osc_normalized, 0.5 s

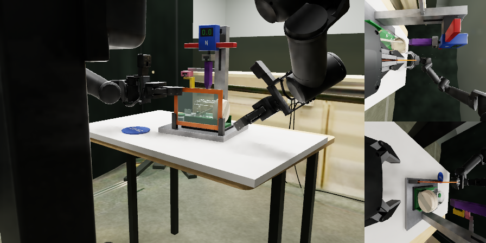R 278 -217 60, -14 78 -61, 98 18 0, 99. L 241 4 152, 17 -99 2, -99 -17 1, 4. Camera -553 -718 276, 73 65 -21, 67 -75 0

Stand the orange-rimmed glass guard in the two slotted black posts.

[0.000, 0.000, 0.000, 0.000, 0.000, 0.000, -0.84, 0.000, 0.000, -0.071, 0.000, 0.000, 0.000, 1.00]
